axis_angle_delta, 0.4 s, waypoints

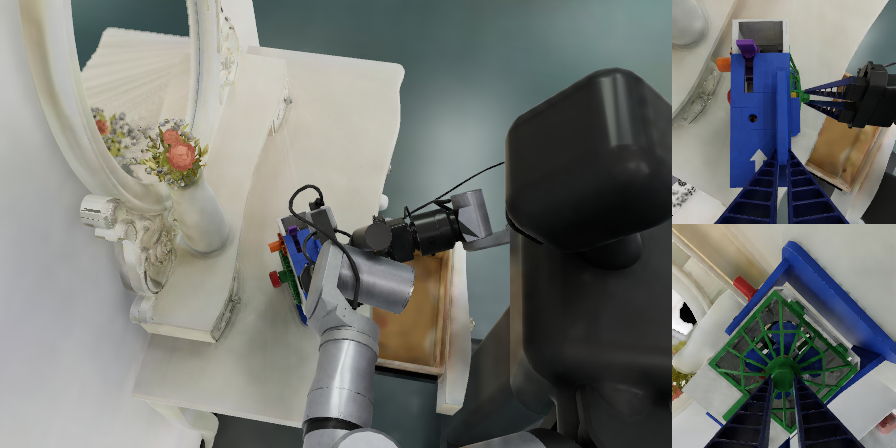R 342 -162 99, 94 29 -20, -34 60 -72, 22. L 348 -67 229, 22 -43 -87, -88 -47 1, 10. Camera 280 334 1124, 7 -49 -87, -99 -14 0

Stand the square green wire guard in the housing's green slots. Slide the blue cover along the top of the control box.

right position: 0.0 0.0 0.0; rotation: -0.19 0.82 -0.54 0.1; gripper: 0.0
left position: 1.0 -1.9 0.0; rotation: -0.57 -0.49 0.66 1.3; gripper: 0.0
